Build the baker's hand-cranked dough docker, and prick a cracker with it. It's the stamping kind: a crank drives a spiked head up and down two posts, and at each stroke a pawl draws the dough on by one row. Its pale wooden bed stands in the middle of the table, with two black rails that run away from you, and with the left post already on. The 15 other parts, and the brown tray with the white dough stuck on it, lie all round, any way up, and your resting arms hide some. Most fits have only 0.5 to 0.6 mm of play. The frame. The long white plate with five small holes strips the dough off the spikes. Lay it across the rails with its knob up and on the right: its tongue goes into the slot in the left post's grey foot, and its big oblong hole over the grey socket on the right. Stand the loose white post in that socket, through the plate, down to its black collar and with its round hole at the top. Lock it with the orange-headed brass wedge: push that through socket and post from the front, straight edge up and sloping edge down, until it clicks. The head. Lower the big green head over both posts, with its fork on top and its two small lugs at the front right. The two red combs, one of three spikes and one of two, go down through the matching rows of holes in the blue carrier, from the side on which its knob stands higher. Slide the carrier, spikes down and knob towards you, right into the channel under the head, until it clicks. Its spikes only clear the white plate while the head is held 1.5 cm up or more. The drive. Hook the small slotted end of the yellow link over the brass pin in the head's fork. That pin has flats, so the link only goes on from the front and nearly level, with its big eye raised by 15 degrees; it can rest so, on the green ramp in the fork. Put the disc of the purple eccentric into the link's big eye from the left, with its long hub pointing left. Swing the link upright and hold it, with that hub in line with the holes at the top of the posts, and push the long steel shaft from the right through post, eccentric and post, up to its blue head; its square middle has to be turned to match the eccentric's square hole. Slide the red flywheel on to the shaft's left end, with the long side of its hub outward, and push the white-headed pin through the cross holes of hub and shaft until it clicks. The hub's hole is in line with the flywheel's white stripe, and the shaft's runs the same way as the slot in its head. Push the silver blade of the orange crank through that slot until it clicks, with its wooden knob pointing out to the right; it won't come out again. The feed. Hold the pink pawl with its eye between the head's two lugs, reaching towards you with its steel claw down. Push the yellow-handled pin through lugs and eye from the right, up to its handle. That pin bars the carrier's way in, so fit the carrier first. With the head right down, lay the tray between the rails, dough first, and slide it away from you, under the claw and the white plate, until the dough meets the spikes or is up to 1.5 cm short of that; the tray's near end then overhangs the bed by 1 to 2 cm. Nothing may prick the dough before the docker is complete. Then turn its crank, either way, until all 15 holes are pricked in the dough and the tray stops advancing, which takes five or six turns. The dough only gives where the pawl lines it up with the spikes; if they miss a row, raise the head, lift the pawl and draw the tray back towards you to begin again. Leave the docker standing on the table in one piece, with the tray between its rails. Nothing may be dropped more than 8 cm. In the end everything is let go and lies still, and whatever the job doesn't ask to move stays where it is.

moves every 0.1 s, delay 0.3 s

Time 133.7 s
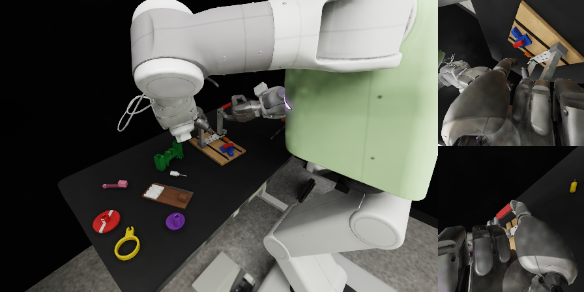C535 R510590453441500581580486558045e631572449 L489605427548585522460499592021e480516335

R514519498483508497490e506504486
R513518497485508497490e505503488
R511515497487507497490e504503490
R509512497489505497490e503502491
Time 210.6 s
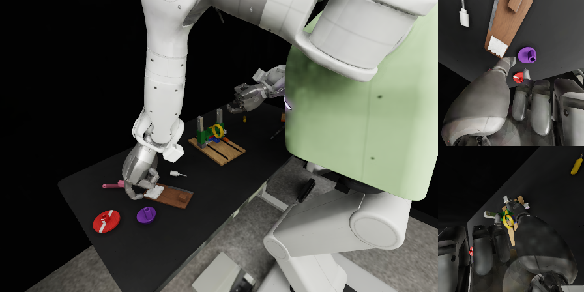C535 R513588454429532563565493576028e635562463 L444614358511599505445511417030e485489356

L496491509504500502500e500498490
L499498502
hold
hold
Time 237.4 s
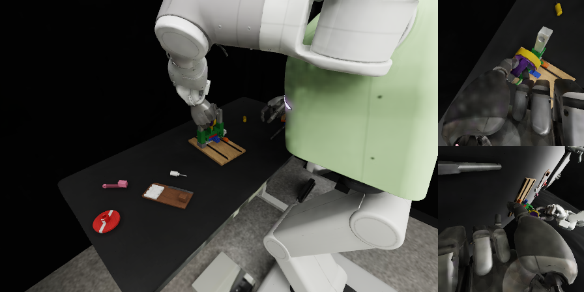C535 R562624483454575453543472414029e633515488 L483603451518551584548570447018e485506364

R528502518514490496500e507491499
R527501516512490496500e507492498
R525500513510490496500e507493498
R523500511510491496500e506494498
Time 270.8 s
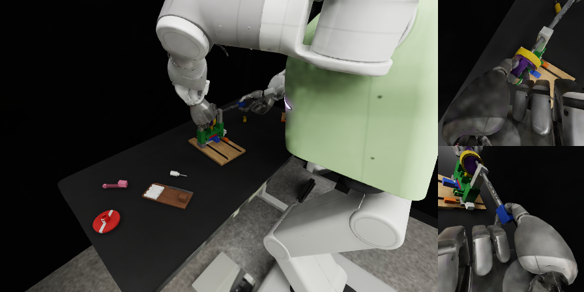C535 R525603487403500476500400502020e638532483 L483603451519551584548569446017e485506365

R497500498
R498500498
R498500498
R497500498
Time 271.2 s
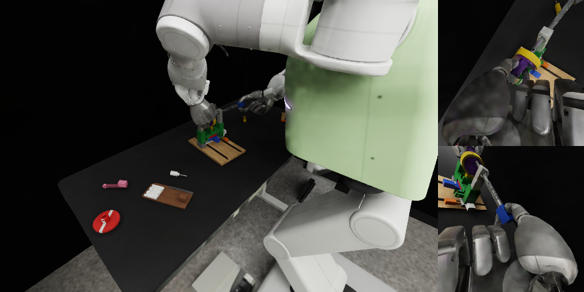C535 R524603486403500477500400502020e637533483 L483603451519551584548569446017e485506365

R497500497
R498499498
hold
hold
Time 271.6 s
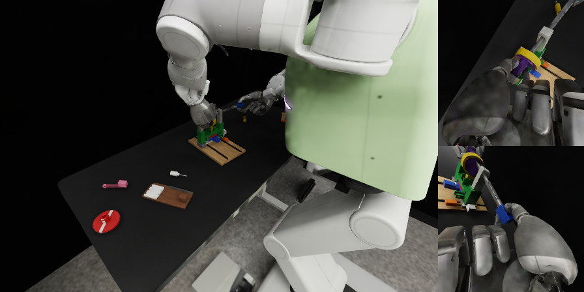C535 R523603485403500477500400502020e636533483 L483603451519551584548569446017e485506365

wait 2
R497500498
R494499495501500500490
R493499494
R493500494
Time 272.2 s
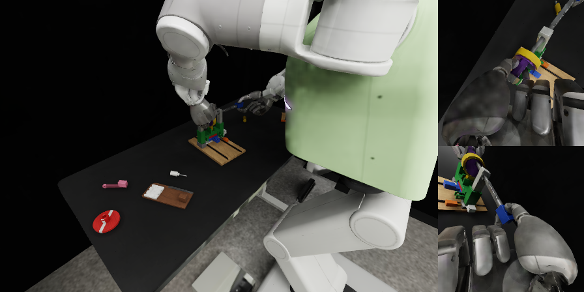C535 R523603485403500477500400502020e636533483 L483603451519551584548569446017e485506365

R493500494
R493500494
R494500494
R494500494
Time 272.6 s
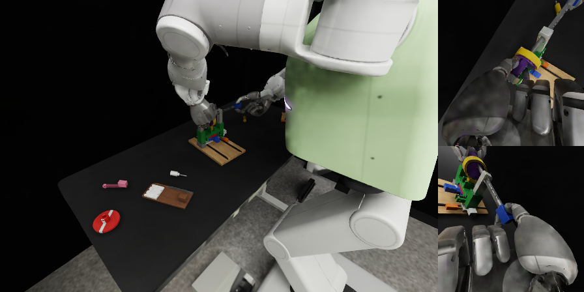C535 R520603482403500477500400501020e634534483 L483603451519551584548569446017e485506365

R493500494
R493500495
R496500497
R497500497
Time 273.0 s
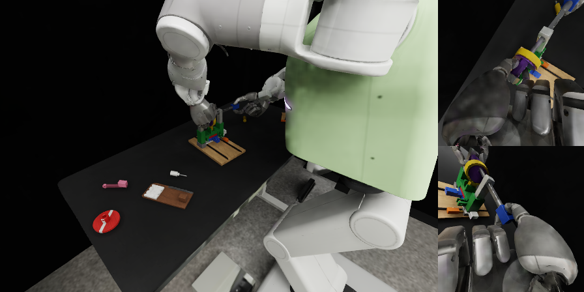C535 R517603480403500477500400501020e632535483 L483603451519551584548569446017e485506365

R496500496
R496500496
R496500497
R496500497
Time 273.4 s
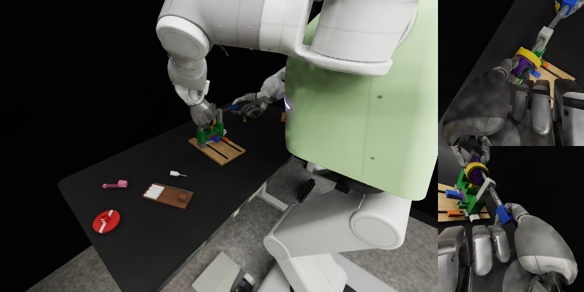C535 R515603478403500477500400501020e631536483 L483603451519551584548569446017e485506365

R497500497
R497500497
R497500496
R497500495
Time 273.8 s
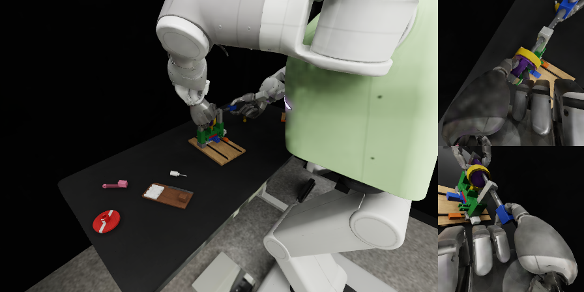C535 R514603477403500477500400501020e629537483 L483603451519551584548569446017e485506365

R500500500
R500500500500500500490
hold
hold
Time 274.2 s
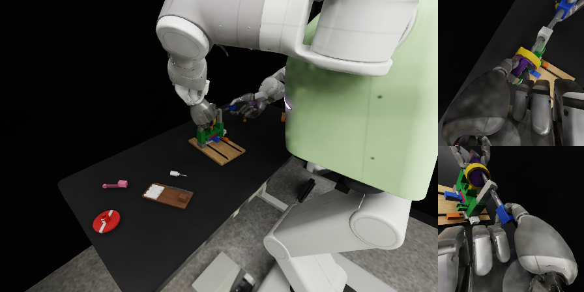C535 R513603477403501478499400500020e629537483 L483603451519551584548569446017e485506365

hold
hold
R499500497
R498500496500501500490
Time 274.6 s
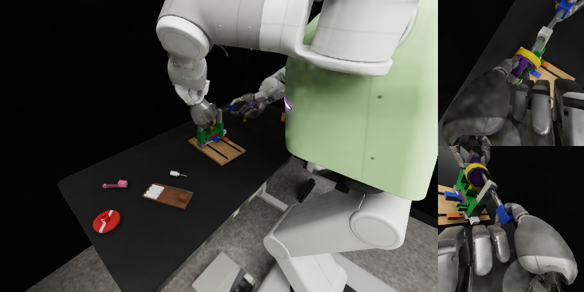C535 R513603477403501478499400500020e629537483 L483603451519551584548569446017e485506365

R498500495
R498500494499500500490
R500500500500500500490
hold
hold
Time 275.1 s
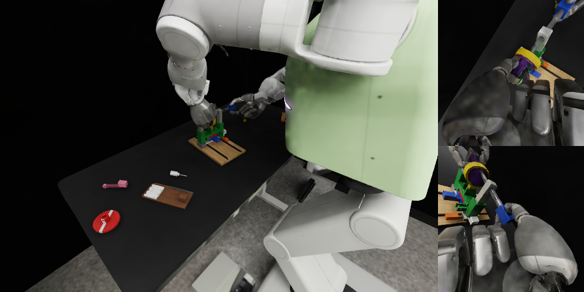C535 R513603477402501480499400500020e629538483 L483603451519551584548569446017e485506365

hold
R499500497499501500490
R499500495
R499500494500501500490
R498500494
R497500493
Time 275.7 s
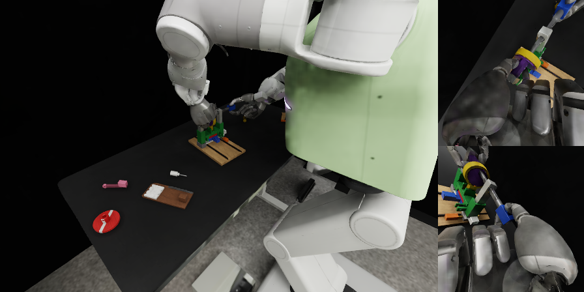C535 R513603477402501481499400500020e629538483 L483603451519551584548569446017e485506365

R500500500500500500490
R500500500
hold
hold
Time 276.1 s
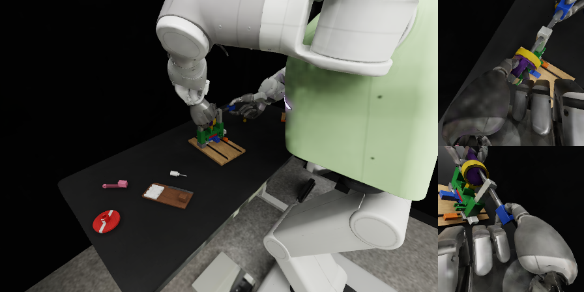C535 R513603477401502483499400499020e629538482 L483603451519551584548569446017e485506365

R501499498500501500490
R502499498499502499490
R503499499
R502499499
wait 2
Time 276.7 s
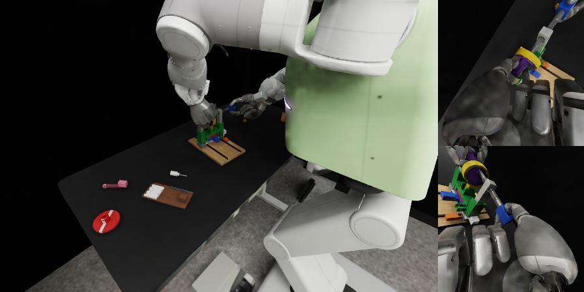C535 R513603476401502485498400500020e629538482 L483603451519551584548569446017e485506365

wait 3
R498500499
R497500498500501500490
R497500497
R497500496
R500500500
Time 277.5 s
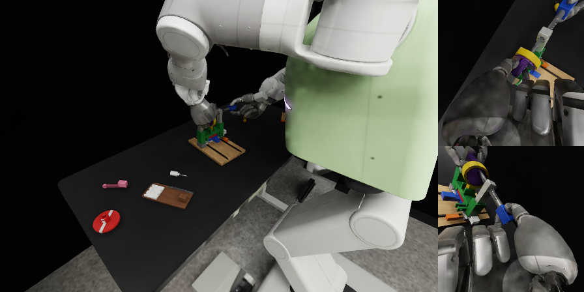C535 R513603476401502486498400500020e629538482 L483603451519551584548569446017e485506365

R500500500500500500490
hold
hold
hold
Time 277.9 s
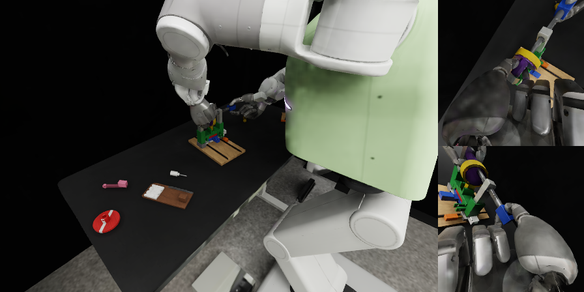C535 R513603477401503487497400500020e629539482 L483603451519551584548569446017e485506365

hold
L500500499
L500499499
hold
hold
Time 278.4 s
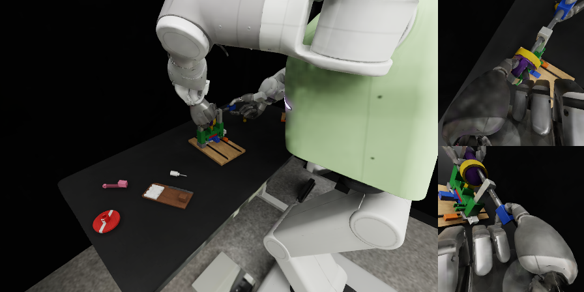C535 R513603477401502487498400499020e629539482 L483603451519551584548569446017e485506365

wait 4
R500500499
R499501497
R498501496500501500490
R499501497
R499501498
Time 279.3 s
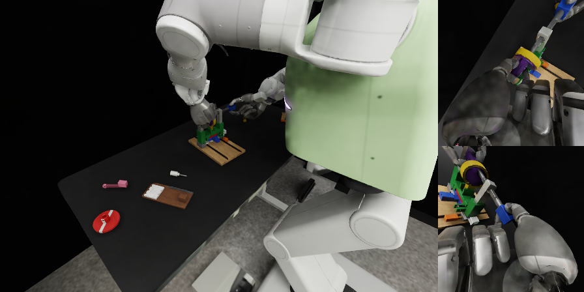C535 R513603476401502487498400499020e629539482 L483603451519551584548569446017e485506365

R498501498
R498501498
R498500498
R499500498
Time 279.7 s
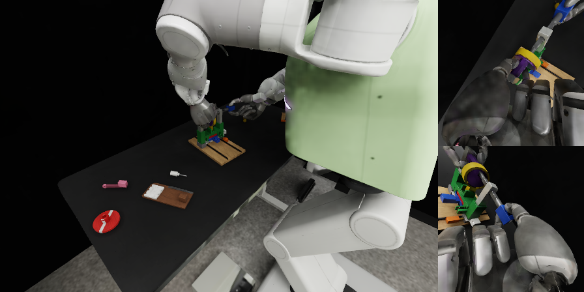C535 R512603475401502487498400499020e628540482 L483603451519551584548569446017e485506365

R499501498
R498501498
R498501497
R498501498
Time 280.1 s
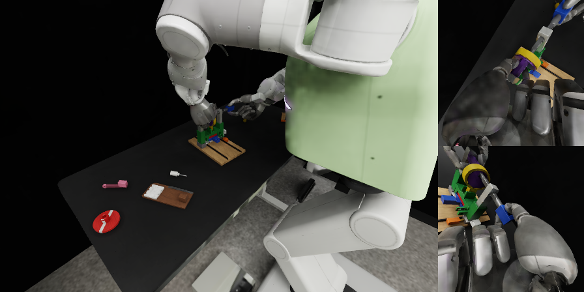C535 R511603474401502488498400499020e627540482 L483603451519551584548569446017e485506365

hold
hold
hold
hold
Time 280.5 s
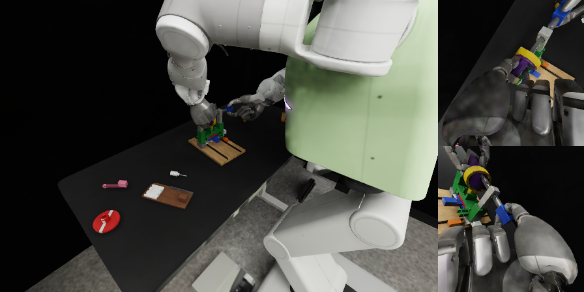C535 R510603473401502487498400499020e626541482 L483603451519551584548569446017e485506365

R500500499
R498500498
R497501498499501499490
R497501498
R498501498
R498501498
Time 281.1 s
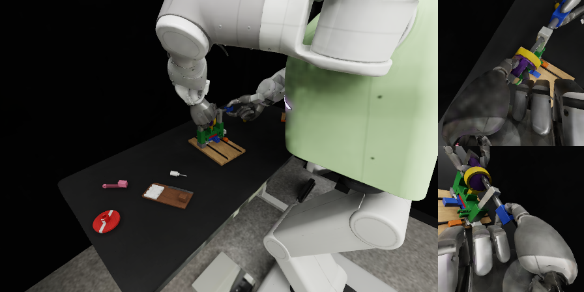C535 R509603472401503488497400500020e626541481 L483603451519551584548569446017e485506365

R498500498
R498500498
R498501497
R498501497
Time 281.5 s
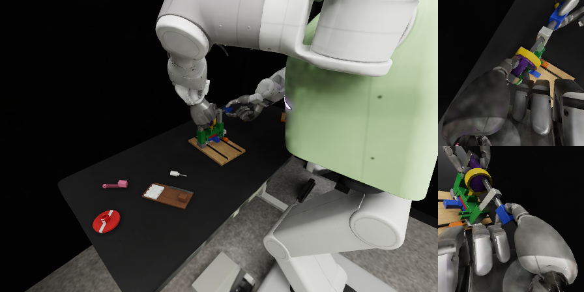C535 R508603472401503488497400500020e625541481 L483603451519551584548569446017e485506365

R498500498
R498500499
R498500499
R498500498
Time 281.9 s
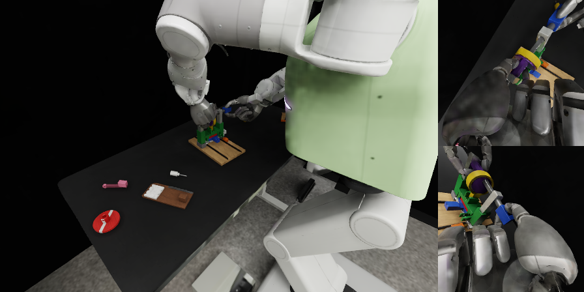C535 R507603471401503488497400500020e624542481 L483603451519551584548569446017e485506365

R498500498
R497501498
R497501497
R499500498
